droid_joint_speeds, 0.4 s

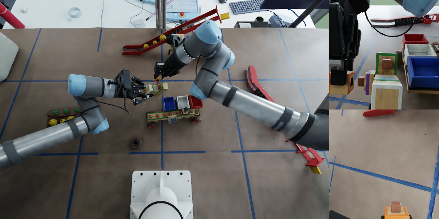R joints 41 -40 59 -33 130 71, 556 8 110, -2 58 -81, 17 -80 -57, 32. L joints -34 -126 -62 -185 -112 -8, 480 51 91, 16 -82 -55, -99 -14 -7, 32. Camera 184 -5 699, 32 -2 -95, -3 -100 1

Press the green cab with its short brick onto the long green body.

[0.00, 0.00, 0.00, 0.00, 0.00, 0.00, 1.00, 0.00, 0.00, 0.00, 0.00, 0.00, 0.00, 1.00]
